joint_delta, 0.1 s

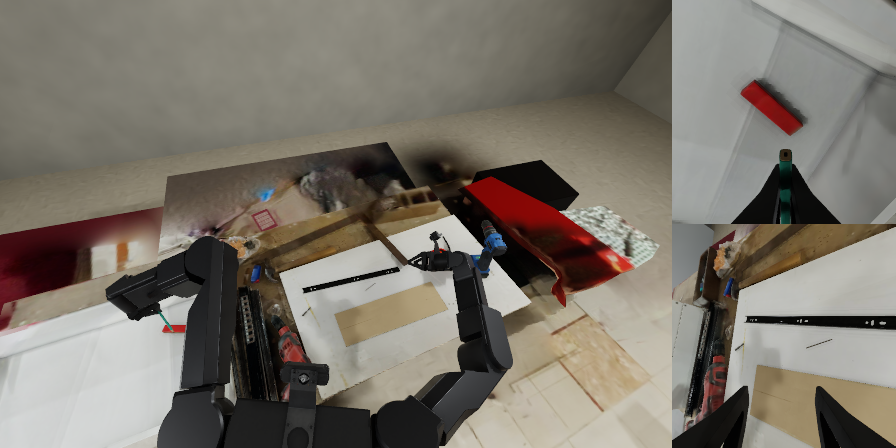R joints -60 44 51 -49 -109 27 74, 578 -318 258, 26 77 -58, 41 -64 -66, 44. L joints 102 -12 105 100 -116 -57 -67, 318 528 272, 9 -10 -99, 76 -63 13, 5. Camera -57 -63 1210, 64 4 -77, 7 -100 1

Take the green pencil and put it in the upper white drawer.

R499506499517496507504501 L459469487503525480486495
